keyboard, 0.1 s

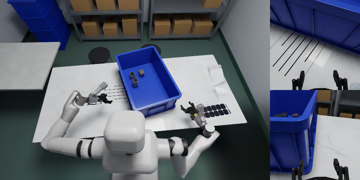R 390 1049 469, -37 26 89, 92 -1 39, 70. L -243 1016 520, 51 76 40, 64 -3 -76, 70. Camera 1193, -2 86 51, 100 2 0

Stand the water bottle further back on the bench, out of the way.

L> d6 r13 s11 e7 j1
